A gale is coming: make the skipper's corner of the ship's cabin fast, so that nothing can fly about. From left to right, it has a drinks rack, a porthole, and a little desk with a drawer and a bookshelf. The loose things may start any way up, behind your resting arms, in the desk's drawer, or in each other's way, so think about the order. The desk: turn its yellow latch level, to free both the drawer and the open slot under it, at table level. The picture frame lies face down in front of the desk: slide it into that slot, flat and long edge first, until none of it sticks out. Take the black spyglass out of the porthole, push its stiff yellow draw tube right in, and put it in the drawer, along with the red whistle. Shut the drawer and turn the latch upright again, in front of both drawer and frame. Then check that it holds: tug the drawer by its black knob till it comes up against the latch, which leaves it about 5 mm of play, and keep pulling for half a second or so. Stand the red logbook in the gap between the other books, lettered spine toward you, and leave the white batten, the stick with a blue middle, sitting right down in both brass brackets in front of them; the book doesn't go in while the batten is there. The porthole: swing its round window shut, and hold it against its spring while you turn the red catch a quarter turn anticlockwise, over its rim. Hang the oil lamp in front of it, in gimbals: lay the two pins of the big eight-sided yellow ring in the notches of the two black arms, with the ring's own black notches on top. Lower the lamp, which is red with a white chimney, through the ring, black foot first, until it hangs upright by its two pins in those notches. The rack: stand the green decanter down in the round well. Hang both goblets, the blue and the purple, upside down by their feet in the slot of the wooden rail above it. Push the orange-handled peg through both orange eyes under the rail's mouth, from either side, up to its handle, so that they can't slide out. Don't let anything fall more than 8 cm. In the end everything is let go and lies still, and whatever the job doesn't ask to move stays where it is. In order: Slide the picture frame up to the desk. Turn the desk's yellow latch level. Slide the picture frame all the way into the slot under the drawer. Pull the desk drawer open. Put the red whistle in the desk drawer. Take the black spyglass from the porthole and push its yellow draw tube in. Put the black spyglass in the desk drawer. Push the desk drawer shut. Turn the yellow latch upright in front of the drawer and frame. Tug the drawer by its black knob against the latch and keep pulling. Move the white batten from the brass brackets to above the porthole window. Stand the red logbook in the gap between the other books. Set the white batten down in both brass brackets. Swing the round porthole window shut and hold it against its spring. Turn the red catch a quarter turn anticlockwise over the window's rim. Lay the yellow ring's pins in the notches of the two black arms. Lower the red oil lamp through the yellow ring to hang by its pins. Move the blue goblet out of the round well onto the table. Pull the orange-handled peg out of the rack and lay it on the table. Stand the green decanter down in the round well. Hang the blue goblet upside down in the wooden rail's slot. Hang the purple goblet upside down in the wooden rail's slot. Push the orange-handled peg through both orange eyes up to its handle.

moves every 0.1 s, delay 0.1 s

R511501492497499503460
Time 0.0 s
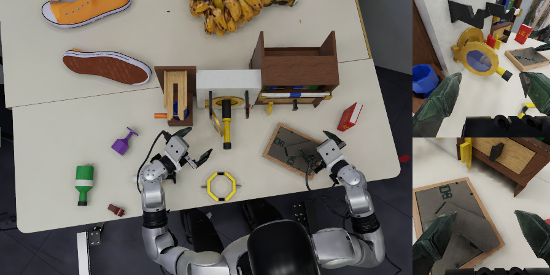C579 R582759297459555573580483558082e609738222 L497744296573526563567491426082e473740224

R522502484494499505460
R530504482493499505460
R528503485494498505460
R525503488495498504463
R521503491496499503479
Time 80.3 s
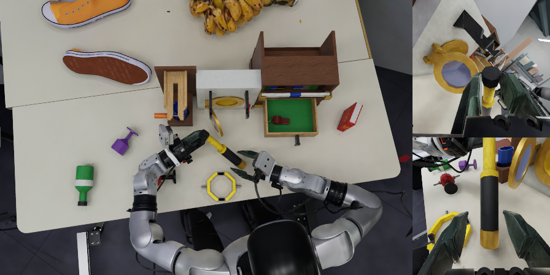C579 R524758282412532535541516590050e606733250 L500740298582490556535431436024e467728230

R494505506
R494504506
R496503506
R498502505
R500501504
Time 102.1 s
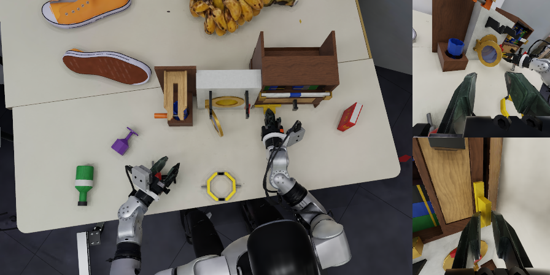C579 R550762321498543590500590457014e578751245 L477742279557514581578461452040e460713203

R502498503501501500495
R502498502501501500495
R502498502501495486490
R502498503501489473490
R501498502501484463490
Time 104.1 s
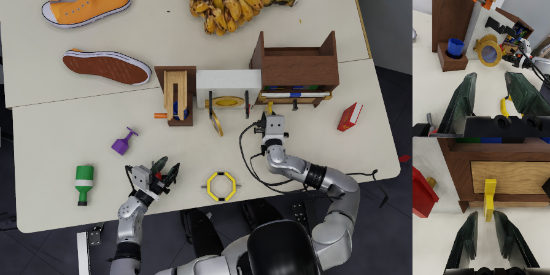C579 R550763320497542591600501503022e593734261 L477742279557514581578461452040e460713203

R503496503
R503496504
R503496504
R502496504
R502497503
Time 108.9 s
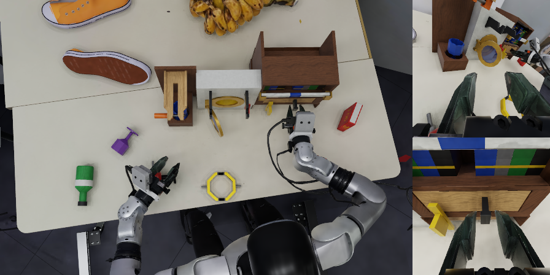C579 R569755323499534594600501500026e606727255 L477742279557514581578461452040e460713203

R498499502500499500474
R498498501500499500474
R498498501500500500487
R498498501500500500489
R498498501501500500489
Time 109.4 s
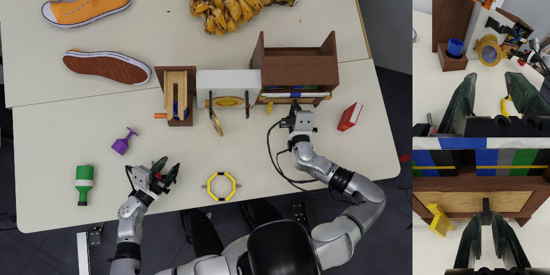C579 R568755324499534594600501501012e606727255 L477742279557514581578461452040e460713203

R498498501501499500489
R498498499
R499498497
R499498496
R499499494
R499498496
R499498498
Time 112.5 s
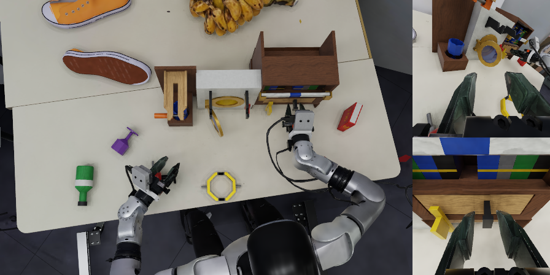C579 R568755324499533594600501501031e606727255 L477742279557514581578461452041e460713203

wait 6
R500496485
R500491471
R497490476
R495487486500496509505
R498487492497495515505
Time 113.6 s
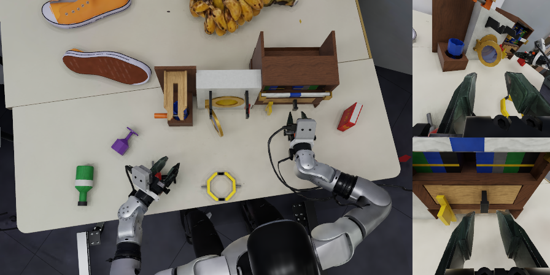C579 R569753317499534594600501501031e609725252 L477742279557514581578461452041e460713203

R499489493495495520500
R497489496495495523500
R498491499495495524500
R500490500495496524500
R500490500496497524500
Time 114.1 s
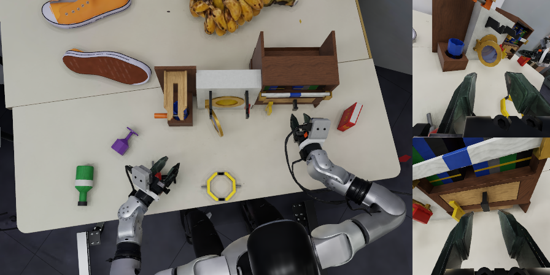C579 R569750315482539590595530506035e614720247 L477742279557514581578461452041e460713203

R502491501496499524500
R503492501497500524500e504503487
R503491501498501523500e503513484
R503490501498501523500
R502487503499501522500
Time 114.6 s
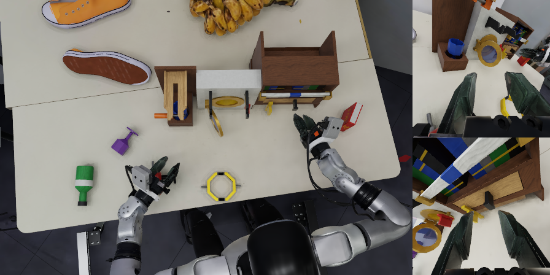C579 R570748314467537587578562503035e616721241 L477742279557514581578461452041e460713203

R503487502500502522500
R504487502501503521500
R504489500501504520500
R503491499500505520500
R501492498500505520500
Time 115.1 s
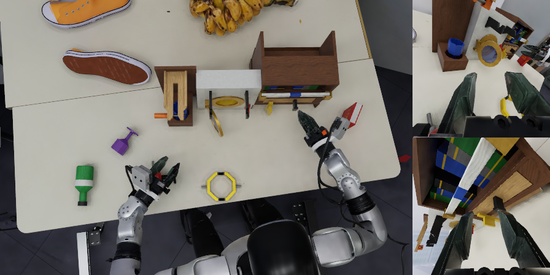C579 R571743315461524589551586499035e609737234 L477742279557514581578461452041e460713203

R500493498500506520500
R498492498501507519500
R496490498502508518500
R492487498504509518500e466520493
R491487498504510518500e460520493
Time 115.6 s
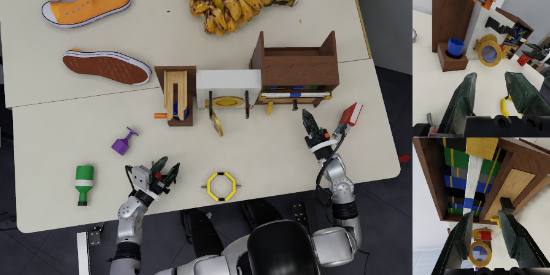C579 R571741315467512594521598495035e597748229 L477742279557514581578461452041e460713203

R486485500505511516500
R481482503506511513500
R482486502505506508500
R487492500503501502500
R491495498
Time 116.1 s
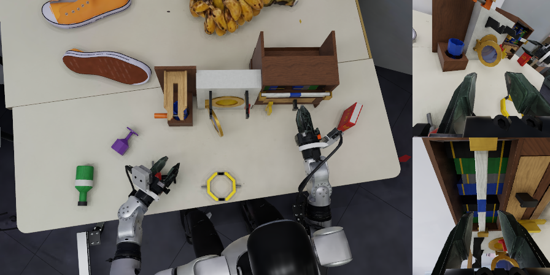C579 R568737316483502598498600498035e582754229 L477742279557514581578461452041e460713203

R490495498502497500500
R490495497502497500500
R490495497501497500500
R492496498
R495499499
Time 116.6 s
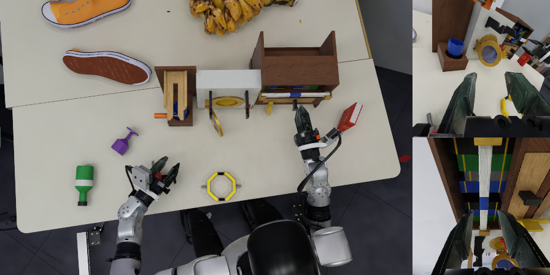C579 R567736316482501598499600499035e582754229 L477742279557514581578461452041e460713203

R497500500
R499499500
hold
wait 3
R499500509501500501500
R499499517
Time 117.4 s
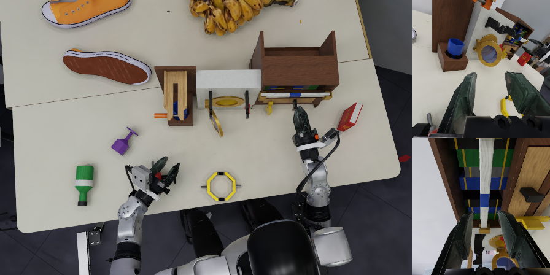C579 R566735316480500598499600500035e581754230 L477742279557514581578461452041e460713203

R500502519
R501504516
R500504514e491500511
R500503512e489500510
R500504510
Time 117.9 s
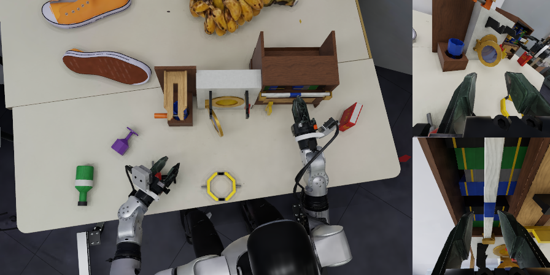C579 R565734323481499598497600501035e580753236 L477742279557514581578461452041e460713203

R500504506
R499503506
R499502507
R498502509
R499502507e492499506
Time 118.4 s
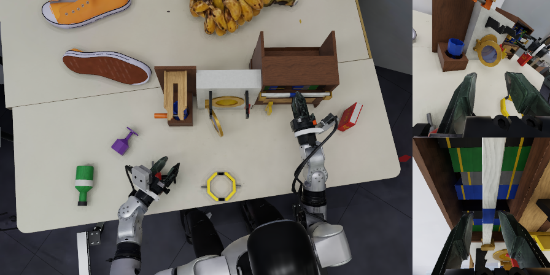C579 R565734326481499598497600500035e578753239 L477742279557514581578461452041e460713203

R499502504e492500503
R500502502
R499501501500500500465
R498501501500500500465
R498500501500500500479
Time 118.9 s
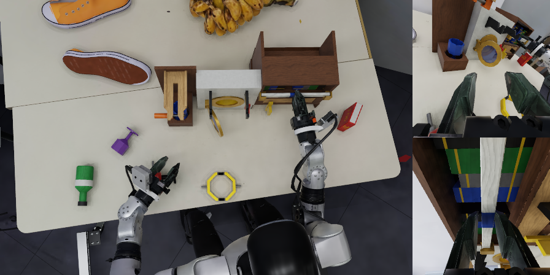C579 R565735327482500598497600500018e576753240 L477742279557514581578461452041e460713203

R499500501500500500485
R499500500500500500486
R499500500500500500486
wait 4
R500493500
R500487500
R500480500
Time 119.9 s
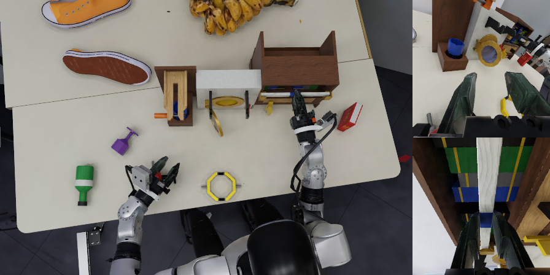C579 R565735327482501598498600499015e576752240 L477742279557514581578461452041e460713203

R500475500
R499477499504499501490
R499484499504499502490
R500494493
R500498487
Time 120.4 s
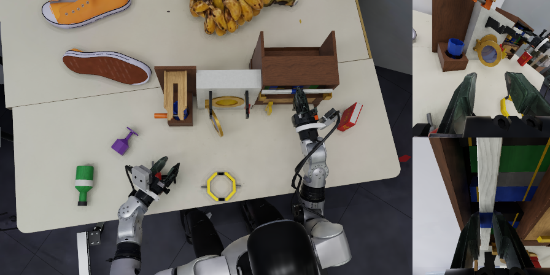C579 R565729327482500598498600500015e575752242 L477742279557514581578461452041e460713203

R500498483e492504486
R500498482e492504486
R490489483502502499490
R492490489502503498490e492501493 Le500500500
R484484489503504499490
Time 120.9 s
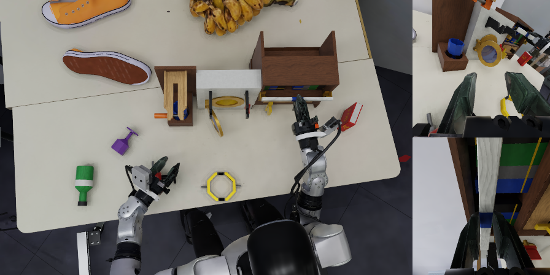C579 R563727321483499598496600501015e572753238 L477742279557514581578461452041e460713203

R489489493502503499490e494500497 Le500500500
R493494495e500500498 Le500500500
R499498498e509501500 Le500500500
R486493496500501501490
R486495496e493499500 Le500500500
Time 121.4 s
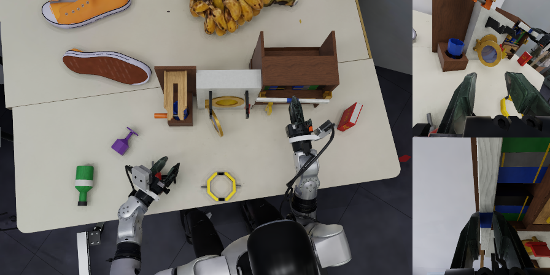C579 R560723319486496599498600503016e570753238 L477742279557514581578461452041e460713203

R491496497e499500501 Le500500500
R498499499e509501501 Le500500500
R486493496501502501490
R486494496e493499502 Le500500500
R491496497e499499502 Le500500500
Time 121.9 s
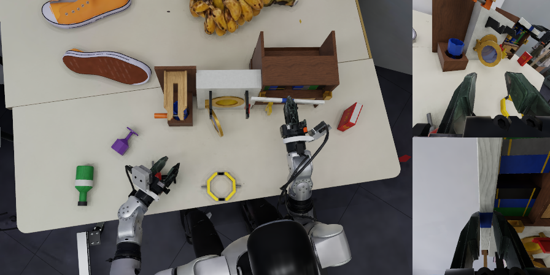C579 R555720318488495599496600504016e569753238 L477742279557514581578461452041e460713203

R498500499e510500503 Le500500500
R486493497501501501490
R485494498e492498504 Le500500500
R491497498e498499504 Le500500500
R484498497499502500490
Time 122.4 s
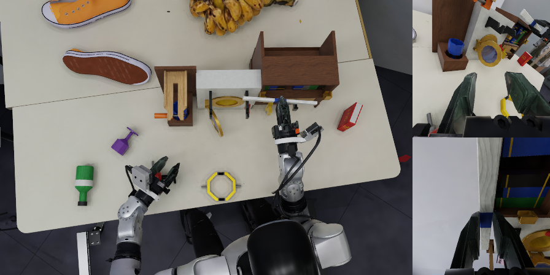C579 R550717317490493599495600506016e567752240 L477742279557514581578461452041e460713203

R485498497e492498504 Le500500500
R490499498e498498504 Le500500500
R484497496499501501490
R484497497e492497504 Le500500500
R476494495500501502490
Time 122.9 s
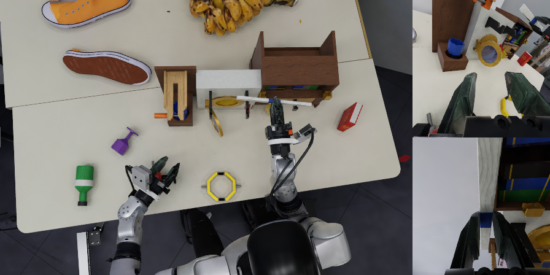C579 R545715316492493599492600506016e565751242 L477742279557514581578461452041e460713203

R484498496
R489500497e494498501 Le500500500
R497502499e504500504 Le500500500
R498501500e507499506 Le500500500
R484500496498499501490
